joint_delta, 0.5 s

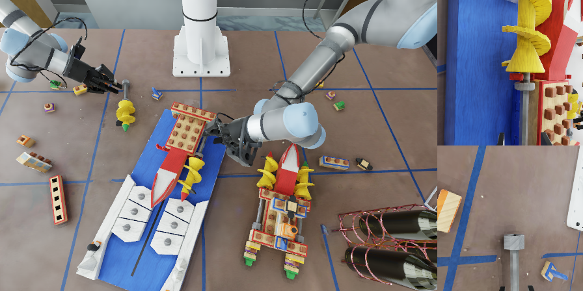R joints 22 -100 92 5 113 257, 227 -341 51, -3 69 -72, -21 70 68, 30. L joints -42 -138 -57 -161 -145 287, 495 27 117, -24 -66 -71, -21 -68 70, 49. Camera 795 8 705, -42 7 -91, 6 100 5

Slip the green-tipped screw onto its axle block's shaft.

R480527472503480502501 L474619291701574141501
